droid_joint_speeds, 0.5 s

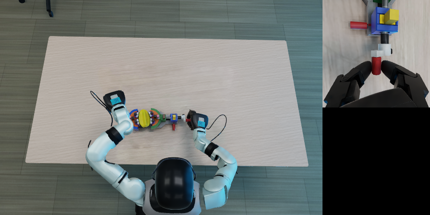R joints -50 -38 65 12 8 42 -38, 348 -96 60, 23 34 -91, 96 7 26, 15, tips -10 72 124, -9 94 123, -47 42 56. L joints -108 73 -91 -10 -12 70 -18, 353 237 257, 1 1 -100, 98 19 1, 21, tips 10 66 126, 11 95 129, 46 40 54. Camera 59 57 1200, 30 0 -95, 3 -100 1

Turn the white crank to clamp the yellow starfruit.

[-0.09, 0.04, 0.00, 0.12, 0.00, -0.04, 0.07, 1.00, 0.000, 0.000, 0.000, 0.000, 0.000, 0.000, 0.000, 0.000, 0.000, 0.00, 0.00, 0.00, 0.00, 0.00, 0.00, 0.00, 0.81, 0.000, 0.000, 0.000, 0.000, 0.000, 0.000, 0.000, 0.000, 0.000]
